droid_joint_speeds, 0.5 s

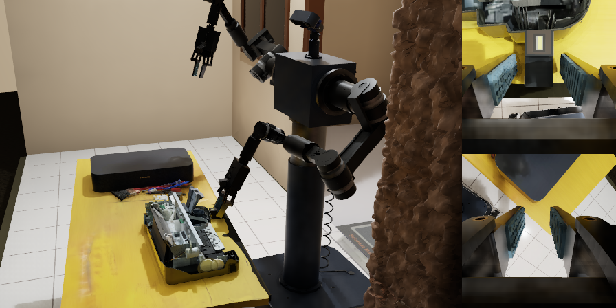R joints 52 1 -105 101 124 -19, 307 -500 436, 29 0 -96, 59 -79 18, 27. L joints 33 74 -101 -31 82 -82, 409 71 28, 45 -5 -89, -11 -99 0, 48. Camera 950 1675 873, -32 -88 -34, -94 35 0

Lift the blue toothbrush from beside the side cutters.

[0.00, 0.00, 0.00, 0.00, 0.00, 0.00, 0.67, -0.14, -0.01, -0.12, -0.15, 0.10, -0.03, 0.41]
